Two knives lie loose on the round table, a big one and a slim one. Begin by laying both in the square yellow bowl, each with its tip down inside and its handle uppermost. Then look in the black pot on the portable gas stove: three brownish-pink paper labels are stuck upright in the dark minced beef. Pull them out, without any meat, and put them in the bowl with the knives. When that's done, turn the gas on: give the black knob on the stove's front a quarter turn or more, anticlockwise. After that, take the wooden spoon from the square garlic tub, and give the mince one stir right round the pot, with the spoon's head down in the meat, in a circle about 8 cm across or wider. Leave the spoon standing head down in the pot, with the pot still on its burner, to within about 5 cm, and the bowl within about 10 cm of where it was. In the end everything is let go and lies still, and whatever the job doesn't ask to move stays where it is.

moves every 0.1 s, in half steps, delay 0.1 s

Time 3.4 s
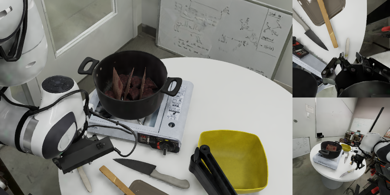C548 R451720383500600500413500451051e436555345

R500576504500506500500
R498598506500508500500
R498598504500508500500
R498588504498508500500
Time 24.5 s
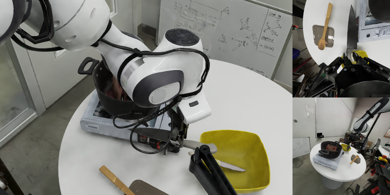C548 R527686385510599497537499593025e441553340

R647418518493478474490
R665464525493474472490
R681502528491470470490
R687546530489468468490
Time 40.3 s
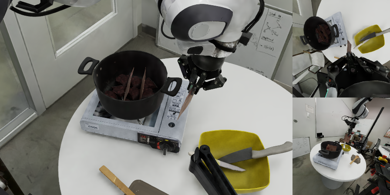C548 R533661397484598514576521438002e441554341

R600582399512594503498
R598606406510592504498
R588632418508590504498
R585648426508586502498e556584544
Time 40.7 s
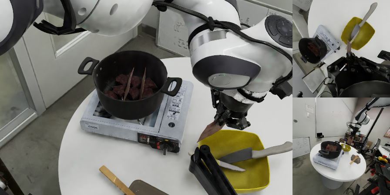C548 R548673380490597524540526412002e449559341

R575658439506580502498e556596546
R572660443504572500498
R560638457502558498498
R553616474504544498498
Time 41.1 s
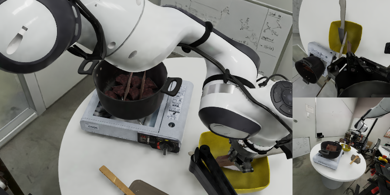C548 R556698369497596528503528404002e457572346

R540586490504528496498
R532566501504518496498e521556517
R526538505504512494523e509540516
R520520507504510494523
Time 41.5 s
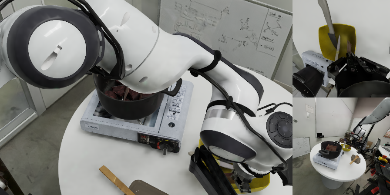C548 R559708368498596528496528404004e461579349

R518506503504508494521
R516498499504506494513
R514496497502506494500
R512496495502506494500
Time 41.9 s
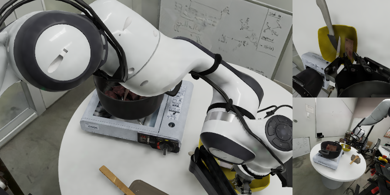C548 R560709369499596529495529404025e462582349

R508498496502504496500
R504500496
hold
R498502498
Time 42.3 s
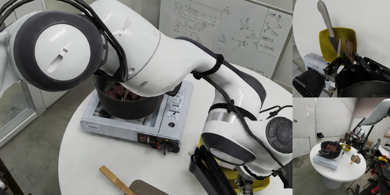C548 R561709369501595530493530405025e462582349

R496502498
R496500498
R496500496
R498498496
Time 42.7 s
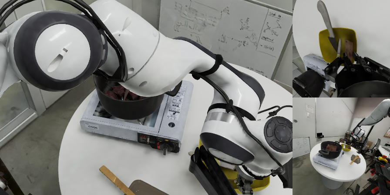C548 R561709369502596529493529405025e462582350

R498498498
hold
hold
hold
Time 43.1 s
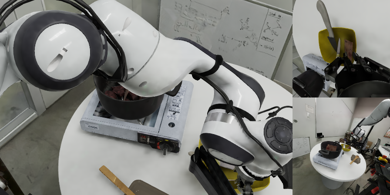C548 R561709368502596529494529405025e461582350

R498478496
R496456490
R484420497500490500500
R468392509500480500500
R438388551498456502500
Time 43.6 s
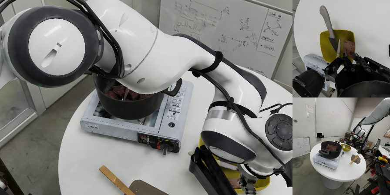C548 R562703368504596529497529404025e458578350

R414398586498438504500e436432501
R395422617496426504500e434448511
R388444629492420502500
R386458629490422500500
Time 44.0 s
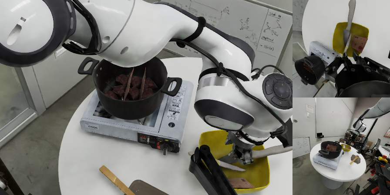C548 R550689384495596529528529409025e450571351

R388460627490426500500
R389454621492432500500
R389450619492438500500
R387450615494442500500
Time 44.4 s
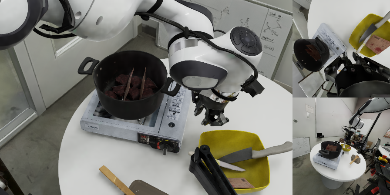C548 R533684405488597522559525423025e440568355

R383450615494444502500
R381460615494442502500
R381466615492438500500
R383478615492432498505
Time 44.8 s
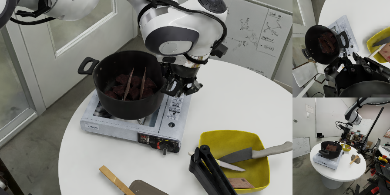C548 R514679424483597517579524443025e432567357

R385488615490428498505
R397498605490432498500
R414510596490436496500
R445524567490452494500
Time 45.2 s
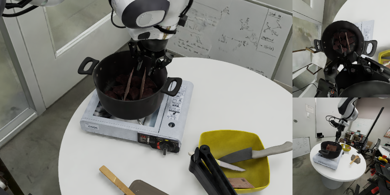C548 R492677444479597509595522476030e427569360

R470532543490466494500e515544523
R495528518490480496500e521534515
R510518506490490498500
R520506499494494498500
